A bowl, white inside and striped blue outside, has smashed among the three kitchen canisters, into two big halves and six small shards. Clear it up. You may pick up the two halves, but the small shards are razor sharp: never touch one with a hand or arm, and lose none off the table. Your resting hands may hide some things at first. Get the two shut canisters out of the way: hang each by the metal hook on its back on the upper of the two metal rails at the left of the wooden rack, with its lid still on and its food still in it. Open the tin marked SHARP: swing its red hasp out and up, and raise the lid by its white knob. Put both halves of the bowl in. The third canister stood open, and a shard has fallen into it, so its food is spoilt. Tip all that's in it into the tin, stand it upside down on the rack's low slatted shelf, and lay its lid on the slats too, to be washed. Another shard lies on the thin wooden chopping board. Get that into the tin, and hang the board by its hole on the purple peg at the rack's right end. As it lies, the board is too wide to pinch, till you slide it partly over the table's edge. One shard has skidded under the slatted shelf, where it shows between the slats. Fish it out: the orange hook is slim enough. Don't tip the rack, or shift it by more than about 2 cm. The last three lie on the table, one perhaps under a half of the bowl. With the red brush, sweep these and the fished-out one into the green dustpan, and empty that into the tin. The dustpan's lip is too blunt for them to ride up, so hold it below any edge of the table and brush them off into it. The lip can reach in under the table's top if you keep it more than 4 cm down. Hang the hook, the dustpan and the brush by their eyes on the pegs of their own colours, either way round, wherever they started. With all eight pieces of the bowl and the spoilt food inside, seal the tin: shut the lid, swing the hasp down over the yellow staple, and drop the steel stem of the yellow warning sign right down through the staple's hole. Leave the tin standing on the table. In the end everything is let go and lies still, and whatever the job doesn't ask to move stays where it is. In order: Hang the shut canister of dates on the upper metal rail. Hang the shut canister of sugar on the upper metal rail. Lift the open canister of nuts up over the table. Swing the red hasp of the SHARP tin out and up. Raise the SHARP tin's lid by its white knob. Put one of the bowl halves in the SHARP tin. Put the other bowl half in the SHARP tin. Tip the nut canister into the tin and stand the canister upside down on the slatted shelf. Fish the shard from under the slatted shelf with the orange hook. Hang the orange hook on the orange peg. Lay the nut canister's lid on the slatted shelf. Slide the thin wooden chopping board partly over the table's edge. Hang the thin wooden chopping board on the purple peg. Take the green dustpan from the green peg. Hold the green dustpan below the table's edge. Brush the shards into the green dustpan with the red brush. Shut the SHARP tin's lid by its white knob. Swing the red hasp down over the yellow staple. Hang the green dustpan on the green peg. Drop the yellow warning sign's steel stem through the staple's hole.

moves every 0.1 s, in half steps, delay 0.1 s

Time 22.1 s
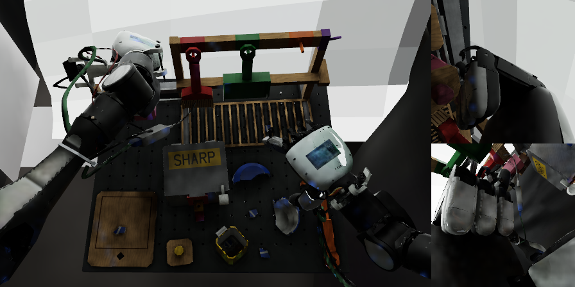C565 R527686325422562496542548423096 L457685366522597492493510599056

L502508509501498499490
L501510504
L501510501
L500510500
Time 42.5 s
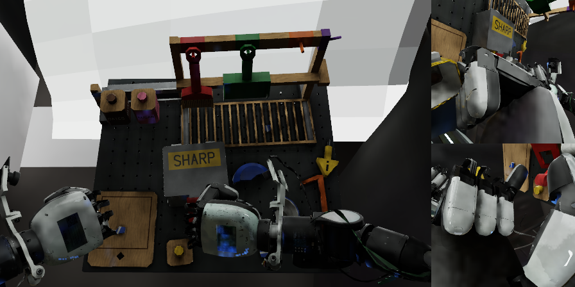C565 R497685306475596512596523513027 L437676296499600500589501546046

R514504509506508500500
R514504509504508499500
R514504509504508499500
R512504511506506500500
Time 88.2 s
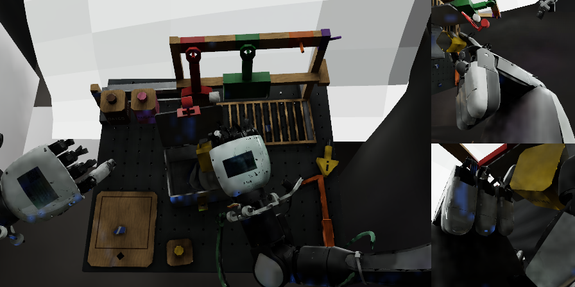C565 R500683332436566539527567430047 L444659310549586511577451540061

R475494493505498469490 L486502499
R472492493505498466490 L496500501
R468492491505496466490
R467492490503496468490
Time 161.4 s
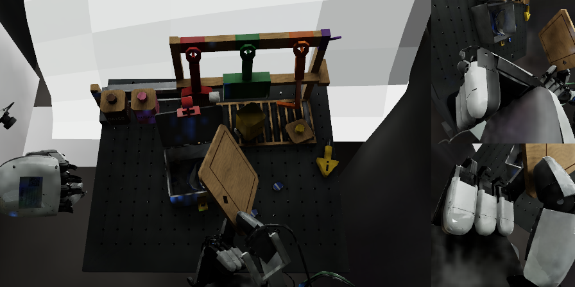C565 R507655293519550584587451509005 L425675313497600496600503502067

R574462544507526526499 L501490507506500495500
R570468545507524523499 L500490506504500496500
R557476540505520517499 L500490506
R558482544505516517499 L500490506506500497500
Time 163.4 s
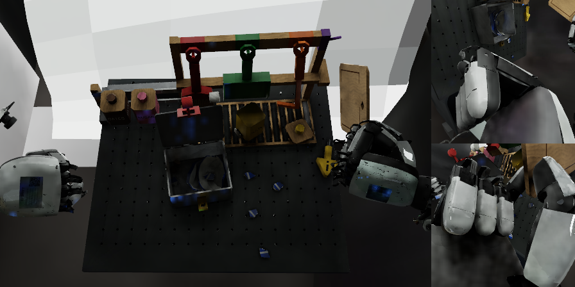C565 R559659332498579561600496509005 L425675313498600497600502501067

R526534571485496495499 L500490506
R514520546492496497499 L500490506506500497500
R504514553489498497499 L501488507506500495500
R498516564482498495499 L501490507506500495500
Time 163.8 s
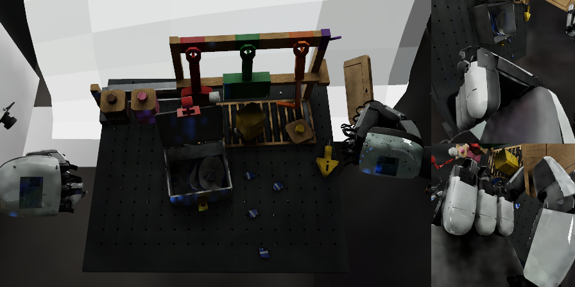C565 R563664341499586551599494513005 L425675313497600497600503501067

R500514581486500494499 L500490506504500496500
R490500584485504495499 L498490504
R478490581483506493499 L500490506506500497500
R473480578488504495499 L501488507507500496500
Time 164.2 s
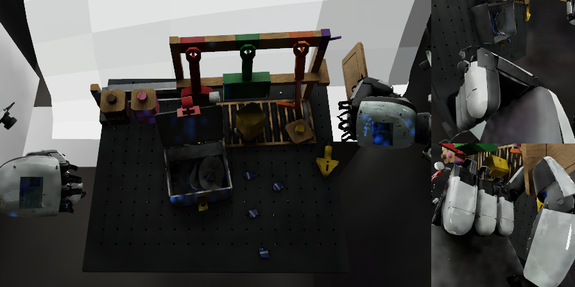C565 R564667355506592538599489510005 L425675313497600497600503502067

R476482551493500498499 L501488507506500495500
R478462557488508495499 L501490507506502495500
R479438572478518490499 L500490506504500496500
R481442563493514495499 L498490504
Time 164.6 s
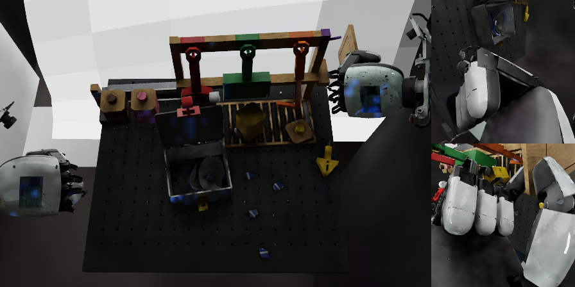C565 R562662365514596524599485505005 L425675313498600497600502502067

R473464532 L500490506506500497500
R481492506 L501488507507500496500
L501490507507500496500
R504502502 L503490506506502495500
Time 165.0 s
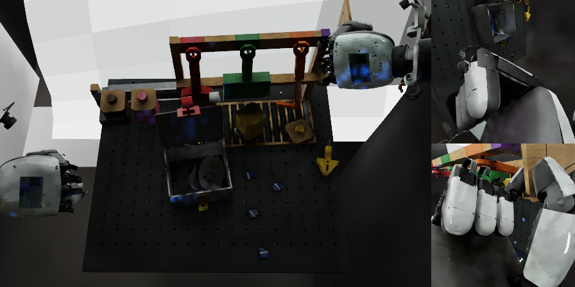C565 R558657369513596526599486505005 L425675313497600497600503501067

L500490506504500496500
L500490506
L500490506506500497500
L501488507507500496500
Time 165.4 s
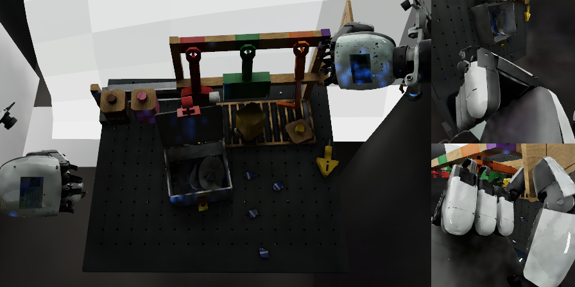C565 R558657369513596526599485504005 L425675313497600497600503502067

L501488507506500495500
L501488507506500495500
L500490506504500496500
L500490506504502496500
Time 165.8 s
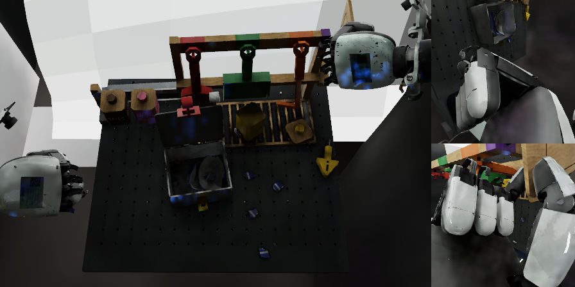C565 R558657369513596526599486504005 L425675313497600497600503501067

L500490506507502496500
L498490507507500496500
L500490506504500496500
L500490506
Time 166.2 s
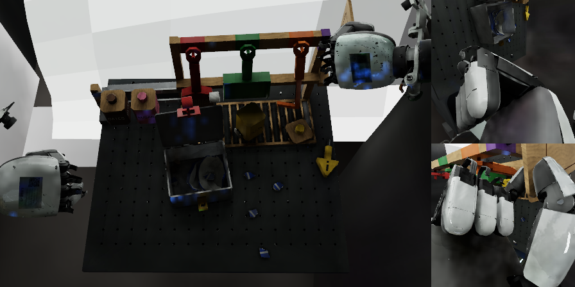C565 R558657369513596526599486504005 L425675313497600497600503501067

R493504498499500501499 L501490507504500496500
R486508496 L501490507506500497500
R478510496 L501490507507500496500
R475510496499498501499 L501488507506500495500
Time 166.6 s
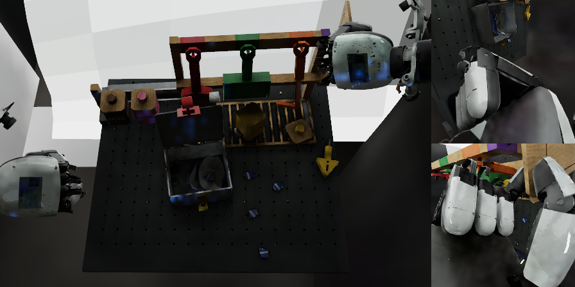C565 R556658369512596525599486503005 L425675313497600497600503501067

R483506496 L501490504504500496500
R487504498 L500490506504500496500
R486502499 L500490506504500496500
R482504498 L500490506504500496500
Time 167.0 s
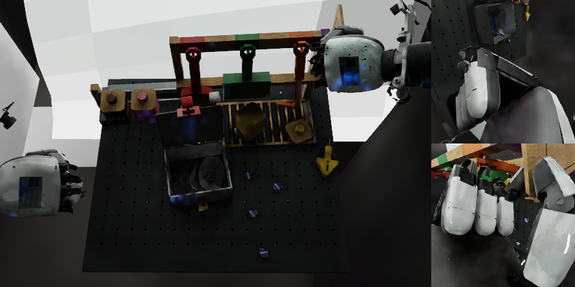C565 R554659369512596525599487504005 L425675313497600497600503501067

R487502498 L500490506506500497500
R487504498 L501490507506500497500
R489508499 L501488507506500495500
R489510499 L503488506506500495500
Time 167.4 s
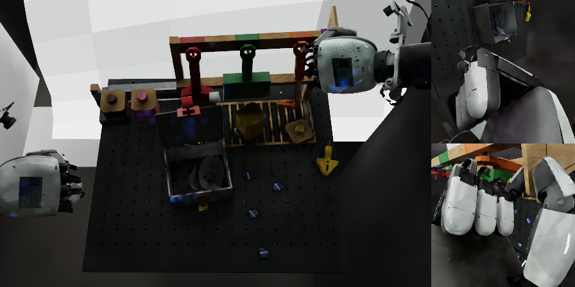C565 R551660369511596525599487504005 L425675313497600497600503502067

R493506498 L500490506504500496500
R496502498 L500490506506500497500
L500490506507500496500
L501490507506500495500
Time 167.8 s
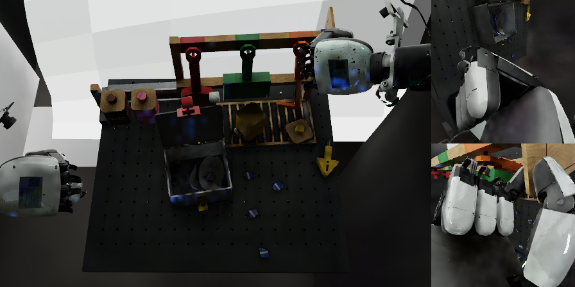C565 R550661369511596525599487504005 L425675313497600497600503501067

L501490507504500496500
L500490506
L500490506506500497500
L501488507506500495500
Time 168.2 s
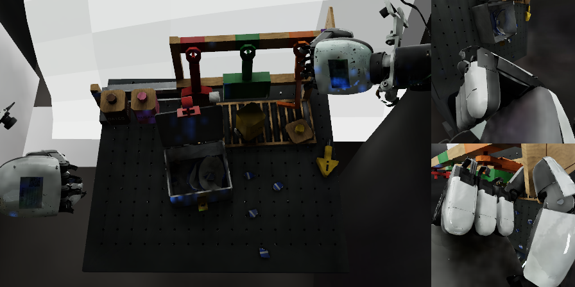C565 R550661369511596525599487504005 L425675313496600497600504501067

L500488506506500495500
L500490506504500496500
L500490506506500497500
L501490507507500496500
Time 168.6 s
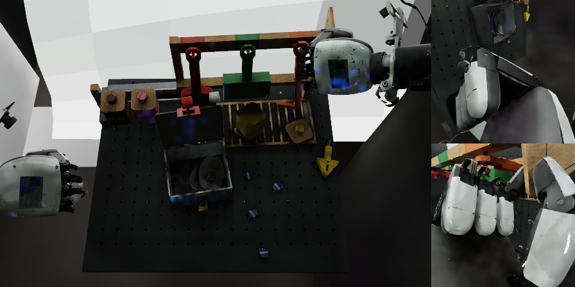C565 R550661369511596525599487504005 L425675313497600497600503501067

L501490507506500495500
L501490504504500496500
L500490506
L500490506504500496500
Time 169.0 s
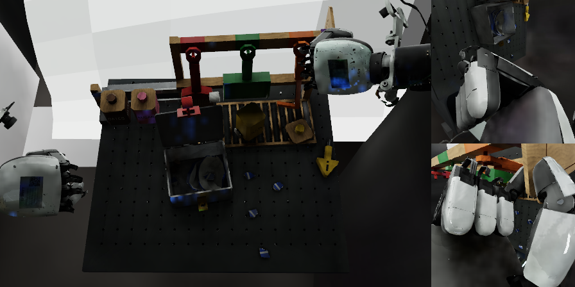C565 R550661369511596525599487504005 L425675313497600497600504502067

L501488507506500495500
L501490507506500495500
L500490506507500496500
L500490506506500497500
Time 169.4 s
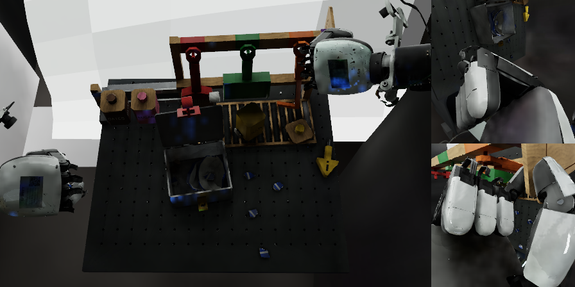C565 R550661369511596525599487504005 L425675313498600497600502501067

L498490507
L500490506504502496500
L500488506506500495500
L500490506506500495500
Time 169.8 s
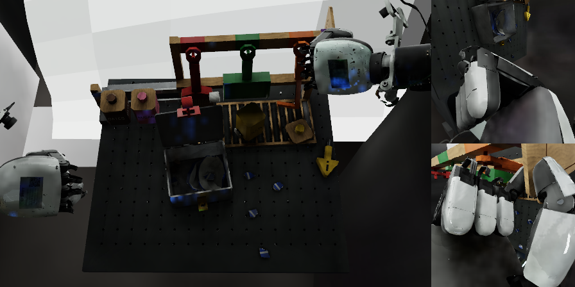C565 R550661369511596525599487504005 L425675313497600497600503501067

L500490506504500496500
L500490506
L500490506506500497500
L501488507507500496500
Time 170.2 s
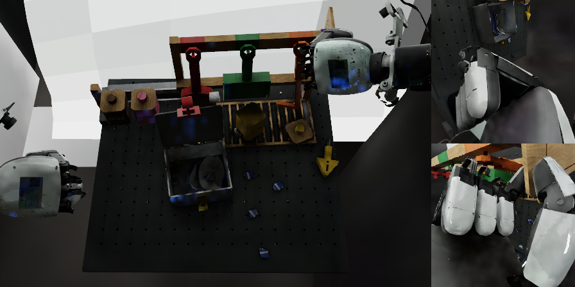C565 R550661369511596525599487504005 L425675313497600497600503501067

L501490507506500495500
R501500499500500500529 L501490507506500495500
R500500500500500500529 L500490506504500496500
R500500500500500500521 L500490506
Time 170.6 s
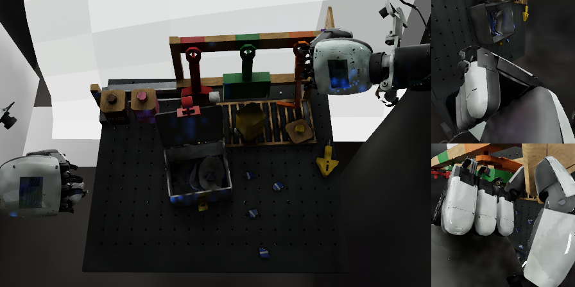C565 R550661369511596525599487504015 L425675313498600497600502501067

R501500501500502500514 L500490506506500497500
R503500500500502500509 L500488506507500496500
R500500500500500500507 L500488506506500495500
R503500500500500500505 L501490507504500496500
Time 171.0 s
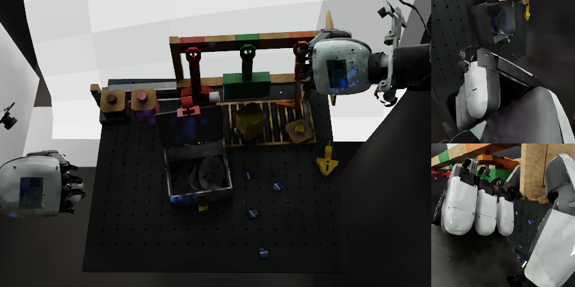C565 R550660369511596525599487504023 L425675313497600497600503501067

R504500502500500500505 L498490507506500497500
R503500500500500500505 L498490507506500497500
R496466490501500501500 L501488507506500495500
R493430480503498503500 L501488507506500495500
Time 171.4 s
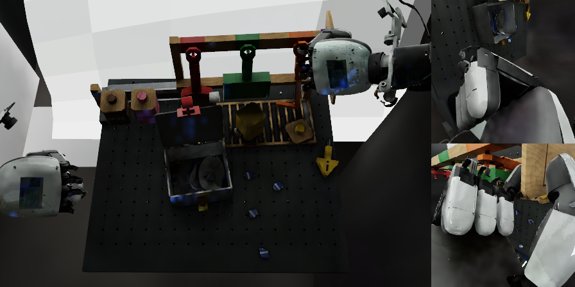C565 R550660368513596524599486503024 L425675313497600497600503501067

R483426478515486508500 L500490506504500496500
R479444476525478510500 L500490506506500497500
R476478473525478510500 L500490508507500496500
R473494476525478513500 L501490507506500495500
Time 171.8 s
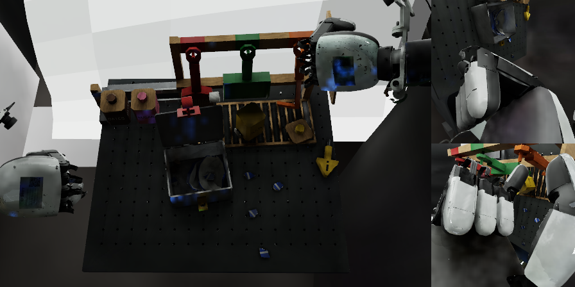C565 R545647364502592540599492515024 L425675313497600497600503501067

R460504477523480514500 L500490506504500496500
R453506478523484514500 L500490506
R444508480523486517500 L500490506504500496500
R440512481524488518500 L501488507506500495500
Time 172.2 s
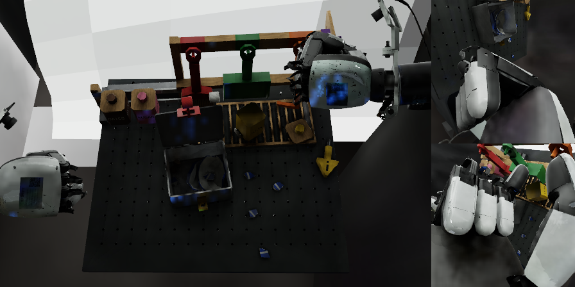C565 R535645360485581557596498527024 L425675313497600497600503501067

R446520481523492517500 L500488506506500495500
R450524480523496517500 L498490507506500497500
R463532485520502517500 L498490507506500497500
R468540488516506515500 L500490506506500497500
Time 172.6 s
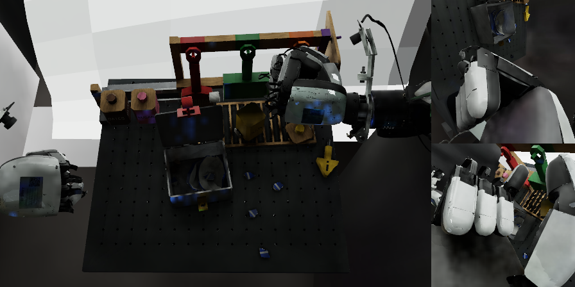C565 R525647357473564572595505531024 L425675313496600497600504501067

R476552494515512511500 L501488507506500495500
R476562497515516508500 L501488507506500495500
R482578500511518503500 L500490506504500496500
R486582502507518499500 L500490506504500496500
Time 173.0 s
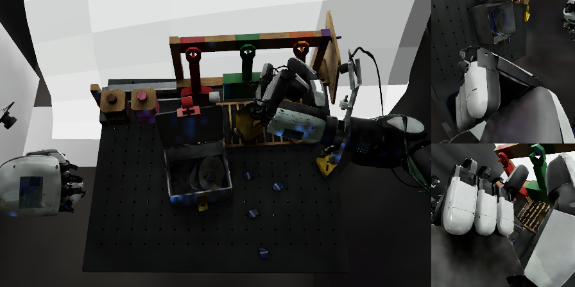C565 R523656358479550584598507520024 L425675313497600497600503501067

R490568501503514497500 L500490506507500496500
R492554500500510497500 L500490506507500496500
R496544498502508496500 L500490506504500496500
R497538500502508496500 L500490506
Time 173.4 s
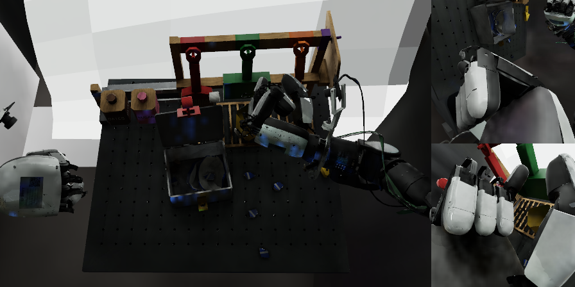C565 R522666358487547587599505512024 L425675313497600497600503501067

R500536500500508497500 L500490506504500496500
R500528500 L500490506504500496500
R500524500500504497500 L500490506506500497500
R501518501 L498490507506500497500
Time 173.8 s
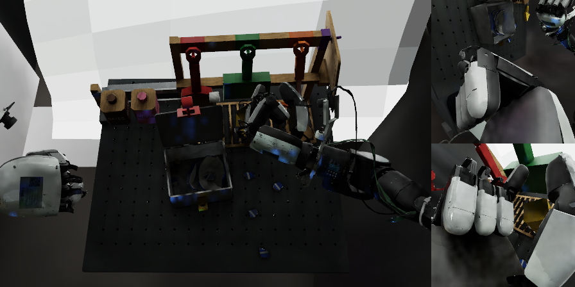C565 R521671358491547588600503509024 L425675313497600497600503501067

R503518503501504499500 L501488507506500495500
R501518501501506499500 L501488507506500495500
R501518501 L500490506504500496500
R499512501 L500490506504500496500
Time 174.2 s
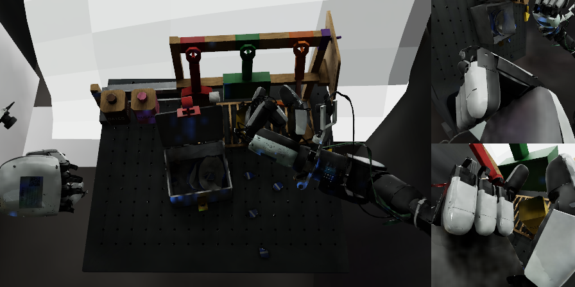C565 R522674358494546588600502506024 L425675313497600497600503501067

R499504501 L500490506507500496500
L500490506507500496500
L500490506504500496500
L500490506
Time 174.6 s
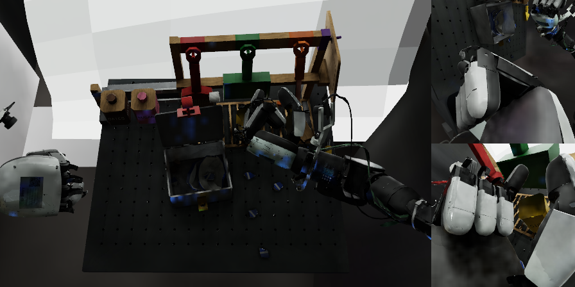C565 R521675358494547588600502506024 L425675313497600497600503501067

L500490506504500496500
L498490507506500497500
L498490507506500497500
L500490506506500495500
L501488507506500495500
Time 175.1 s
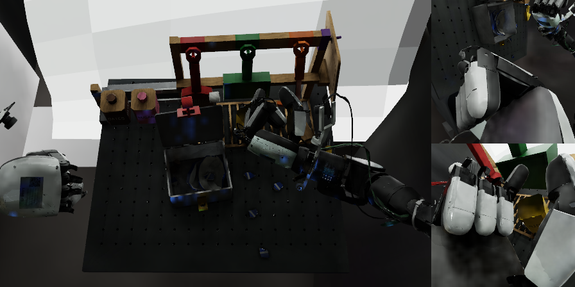C565 R522675358494546588600502505024 L425675313497600497600503501067

L500490506504500496500
L498490507506500497500
L498490507504500496500
L500490506504500496500
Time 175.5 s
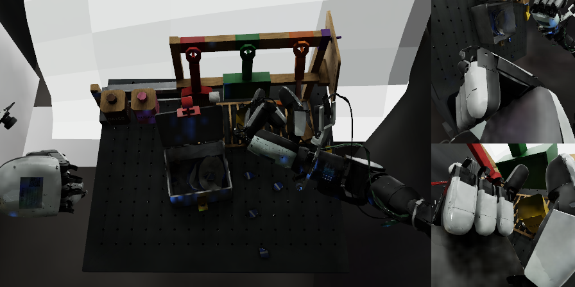C565 R522675358494546588600502505024 L425675313497600497600503501067

L500490506506500495500
L501490507506500495500
L500490506504500496500
L500490506
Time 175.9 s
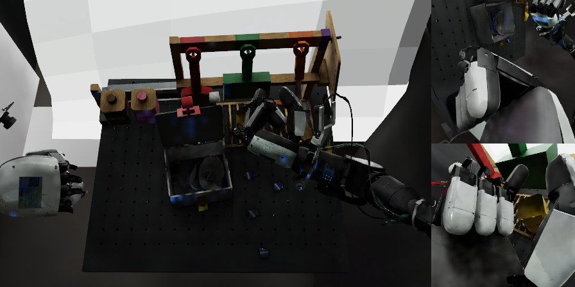C565 R522675358494546588600502505024 L425675313498600497600502501067

L500490506506500497500
L501488507506500497500
L501488507507500496500
L501488507506500495500
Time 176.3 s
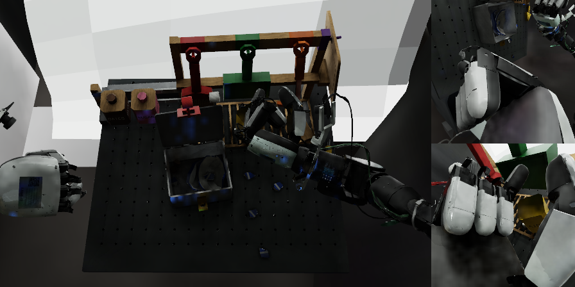C565 R522675358494546588600502505024 L425675313497600497600503501067

L501490504504500496500
L500490506504500496500
L500490506504500496500
L501490507504500496500
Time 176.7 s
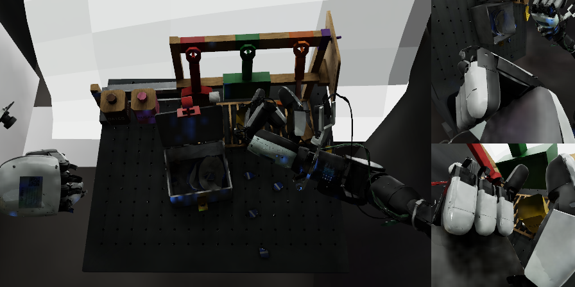C565 R522675358494546588600502505024 L425675313497600497600503501067

L501490507507500496500
R499508511500504497493 L500490506507500496500
R497512521502506496493 L500490506504500496500
R497514524500506497500 L500490506
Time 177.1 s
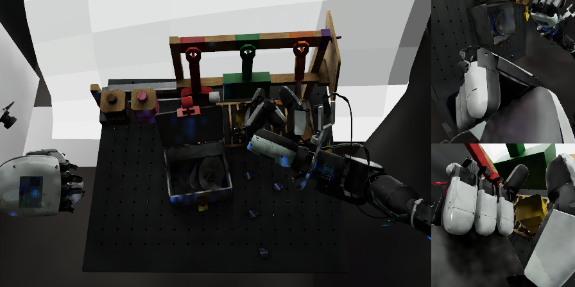C565 R522676360497546589600500503023 L425675313497600497600503501067

R496512520500506497500 L500490506504500496500
R496508517 L500490506506500497500
R496508514 L500490506506500497500
R498508513 L500490506506500495500
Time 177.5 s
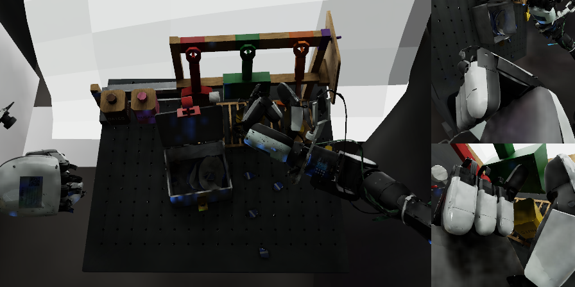C565 R522678363500546589600499500022 L425675313497600497600504502067

R499508514 L503490506506500495500
R498506513 L500490506504500496500
R498504507 L500490506
L500490506506500497500
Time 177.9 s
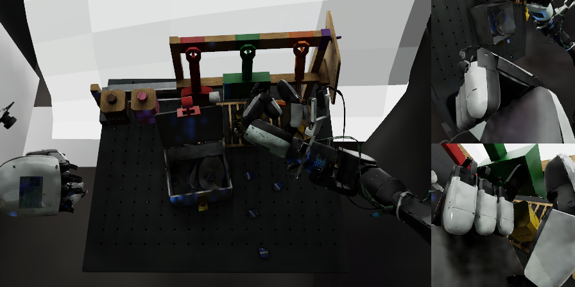C565 R522680366501546589600499500022 L425675313497600497600503502067

L500490506507500496500
L501490507506500495500
L500490506504500496500
L500490506
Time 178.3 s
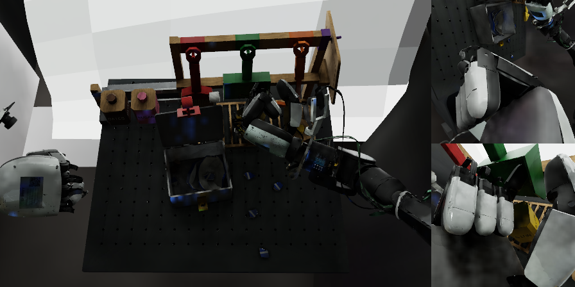C565 R522680366501546589600499500022 L425675313497600497600503501067

L500490506506500497500
L501488507506500495500
L501488507506500495500
L500490506504500496500
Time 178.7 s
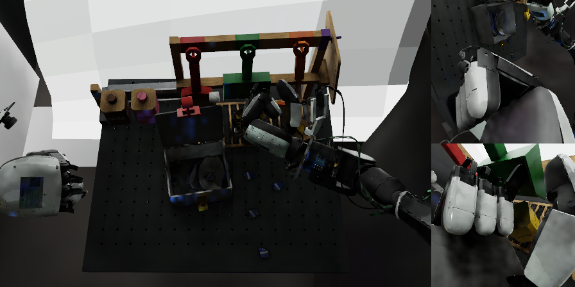C565 R522680366500546589600499500022 L425675313497600497600503501067

L500490506506500497500
L500490506506500497500
L500490506506500495500
R500500500500500500480 L501488507506500495500
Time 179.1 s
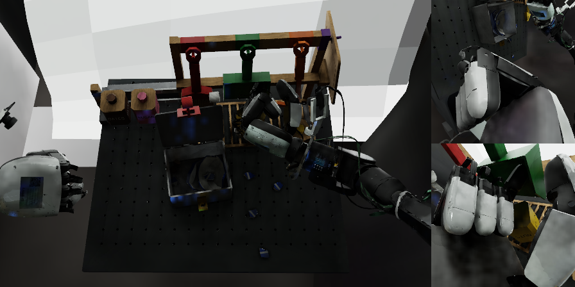C565 R522680366500546589600499500022 L425675313497600497600503501067

R500500500500500500480 L500490506504500496500
R500500500500500500491 L500490506506500497500
L500490506504500496500
L501490507504500496500
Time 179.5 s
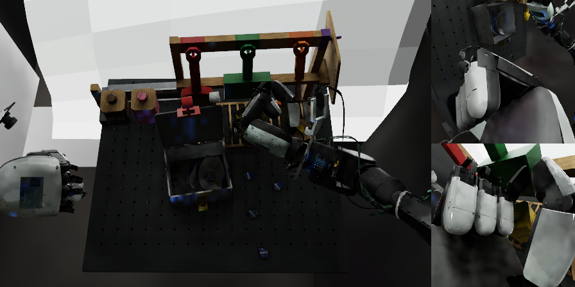C565 R522680366500546589600499500002 L425675313497600497600503501067

L501490507506500495500
L500488506507500496500
L498490504504500496500
L498490507
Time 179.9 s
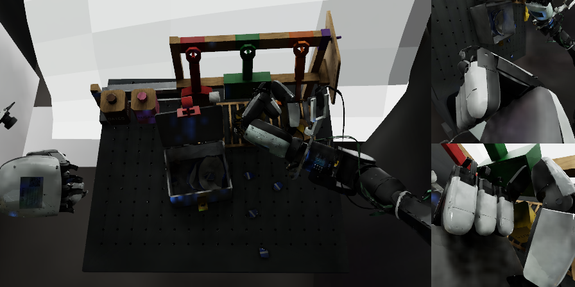C565 R522680366500546589600499500002 L425675313497600497600503501067

L501488507504500496500
L500490506506500497500
L501490507507500496500
L500490506506500495500
